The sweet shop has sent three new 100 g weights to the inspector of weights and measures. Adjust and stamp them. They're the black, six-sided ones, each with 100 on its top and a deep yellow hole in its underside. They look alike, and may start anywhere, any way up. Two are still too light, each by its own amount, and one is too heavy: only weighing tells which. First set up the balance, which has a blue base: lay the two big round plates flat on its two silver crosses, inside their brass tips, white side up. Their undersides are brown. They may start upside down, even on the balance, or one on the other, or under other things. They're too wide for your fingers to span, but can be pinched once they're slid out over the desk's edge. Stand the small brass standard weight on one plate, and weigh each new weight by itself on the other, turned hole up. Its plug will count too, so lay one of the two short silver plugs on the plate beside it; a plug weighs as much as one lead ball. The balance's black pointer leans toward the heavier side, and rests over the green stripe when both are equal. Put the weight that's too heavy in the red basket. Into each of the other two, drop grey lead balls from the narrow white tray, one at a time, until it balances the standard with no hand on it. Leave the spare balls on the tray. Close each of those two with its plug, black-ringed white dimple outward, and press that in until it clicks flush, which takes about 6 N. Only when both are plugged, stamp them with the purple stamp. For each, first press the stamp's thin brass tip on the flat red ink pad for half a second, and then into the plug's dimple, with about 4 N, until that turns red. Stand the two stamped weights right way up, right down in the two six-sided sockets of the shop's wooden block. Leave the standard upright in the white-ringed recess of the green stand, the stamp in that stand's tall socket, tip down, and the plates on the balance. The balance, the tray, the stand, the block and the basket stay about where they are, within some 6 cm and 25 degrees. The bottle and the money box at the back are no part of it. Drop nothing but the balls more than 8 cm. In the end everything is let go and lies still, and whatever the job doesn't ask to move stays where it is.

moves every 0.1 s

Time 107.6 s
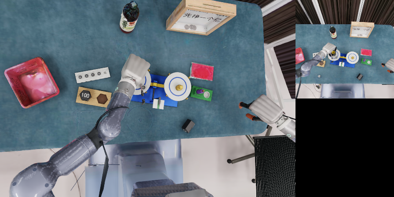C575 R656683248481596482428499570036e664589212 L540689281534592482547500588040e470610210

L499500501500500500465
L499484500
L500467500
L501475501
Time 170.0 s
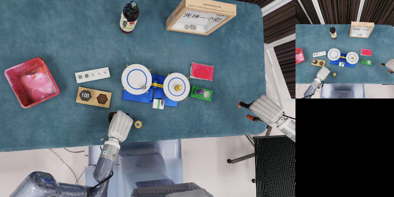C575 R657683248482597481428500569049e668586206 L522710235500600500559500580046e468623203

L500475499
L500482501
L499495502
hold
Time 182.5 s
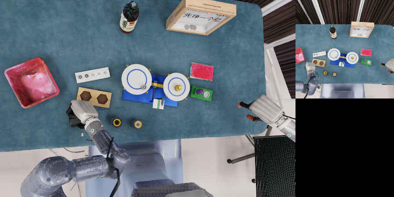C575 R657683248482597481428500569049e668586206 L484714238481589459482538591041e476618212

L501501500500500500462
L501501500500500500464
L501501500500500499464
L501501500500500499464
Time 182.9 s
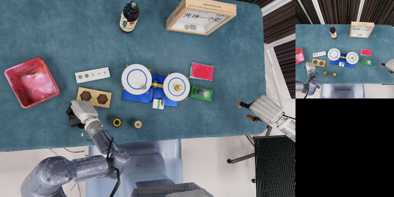C575 R657683248482597481428500569049e668586206 L484714238482589459482538591041e476618212

L501491502
L500482504
L500486504
L500495502
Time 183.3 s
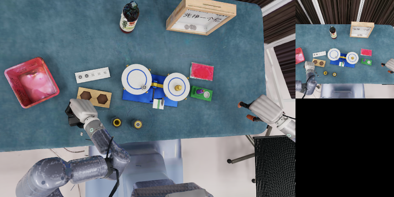C575 R657683248482597481428500569049e668586206 L484710239482589459482538591041e475615213

hold
hold
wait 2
L506495505500501496490
L511492509501501492490
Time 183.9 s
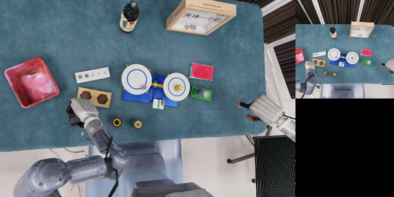C575 R657683248482597481428500569049e668586206 L486709241485590459484539591041e473612212

L516486515502500486490
L520483519503500482490
L521480522503500481490
L521481520503500480490
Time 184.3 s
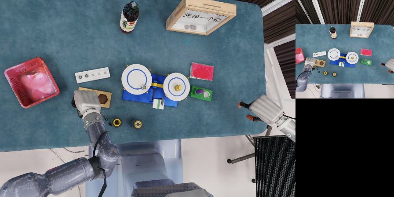C575 R657683248482597481428500569049e668586206 L494702249508593463494537593041e465603207

L521481521503500480490
L521481520503500480490
L522481521503500480490
L521482521503500481490
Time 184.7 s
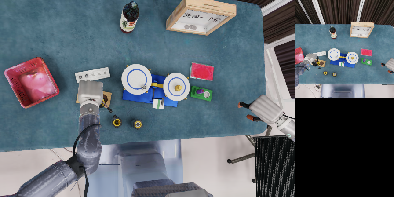C575 R657683248482597481428500569049e668586206 L503694257534588468505533594041e459597200

L521482521503500481490
L521482521503500480490
L522482521503500480490
L522482521503500480490
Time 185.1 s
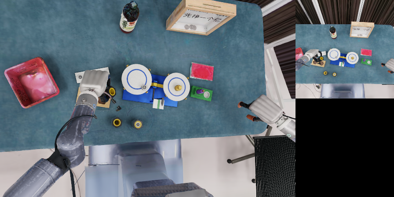C575 R657683248482597481428500569049e668586206 L512686266558577472514525596041e456597196

L524484519502500480490
L525487518502500480490
L527490516503500480490
L527493515503500480490
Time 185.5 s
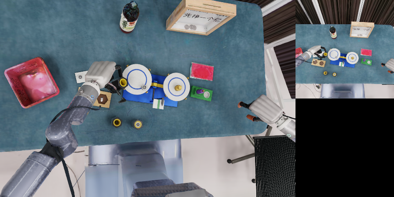C575 R657683248482597481428500569049e668586206 L522681274577559475520515597041e456605195

L528497513503501479490
L529499512503501479490
L529502510502500480490
L529503509502500481490
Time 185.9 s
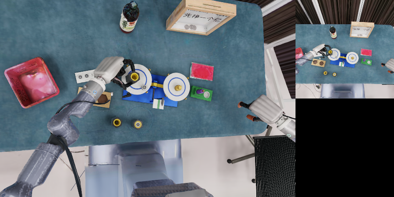C575 R657683248482597481428500569049e668586206 L534682280590536477523504597041e461619196

L517502505501500489490
L511506502501501494490
L509511504501500494490
L508513501500500496490
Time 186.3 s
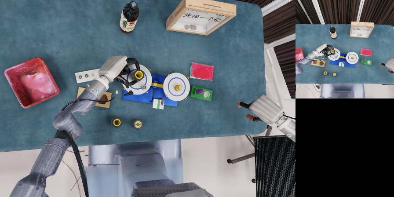C575 R657683248482597481428500569049e668586206 L538685282594527477523500597041e466627198

L504511499
L501506499500501500514
L501503499
hold
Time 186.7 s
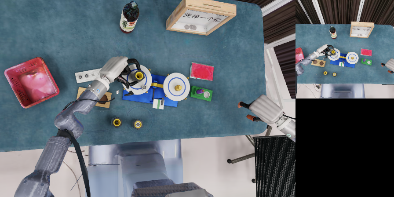C575 R657683248482597481428500569050e668586206 L539687282594526477524500597043e467629198

L500501499500500500495
L500501499500500500494
hold
hold
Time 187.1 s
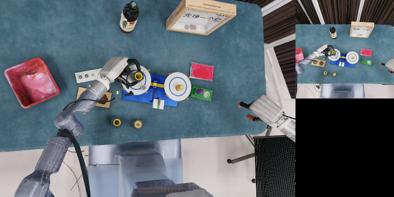C575 R657683248482597481428500569050e668586206 L539687282594526477524500597043e467629198

hold
hold
L499500500500500500513
L499500499500500500513
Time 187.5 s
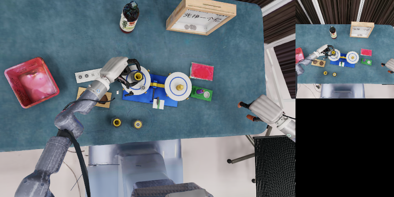C575 R657683248482597481428500569050e668586206 L539687281594526477524500597045e467629198

L493490501500500500506
L488479503
L491485503
L497496501
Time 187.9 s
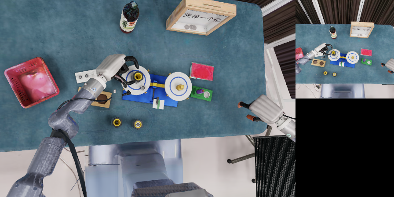C575 R657683248482597481428500569050e668586206 L536681282594526477524499597047e464625198

hold
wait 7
L500499500501500503500
L501498500502501507500
L501495500504501511500
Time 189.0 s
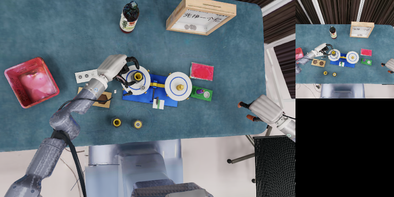C575 R657683248482597481428500569050e668586206 L536681282591533476525500597047e463623198

L501495501506502515500
L501495501506502516500
L501496501506501517500
L502497501506502517500
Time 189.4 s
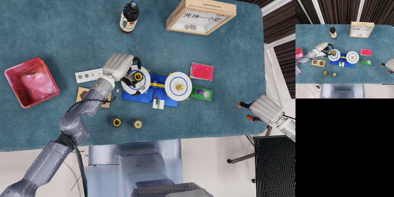C575 R657683248482597481428500569050e668586206 L537680281580556477528499596047e461620197

L501499501506502517500
L501501502507502517500
L503502501507502517500
L503504501506502517500
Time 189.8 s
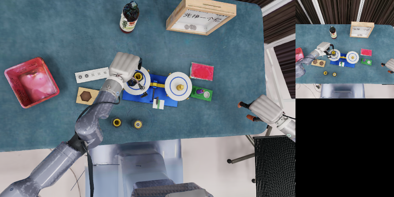C575 R657683248482597481428500569050e668586206 L537681282562576480531499595047e463618200

L504504500506503517500
L503506500505502515500
L503507500505502513500
L502506500504502510500
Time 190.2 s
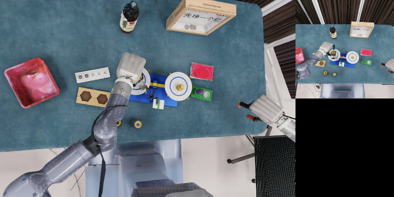C575 R657683248482597481428500569050e668586206 L538683282544588484534500594047e466618204

L502504499503501508500e508497509
L502505500503501509500e509497510
L501503501502501506500
hold
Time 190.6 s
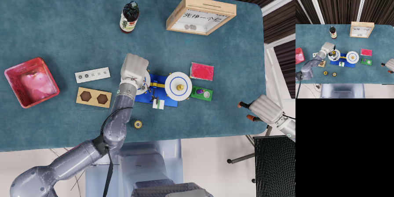C575 R657683248482597481428500569050e668586206 L539685282536592486535501594047e469617207

hold
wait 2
L502509499500502500500
L503518499
L502514499
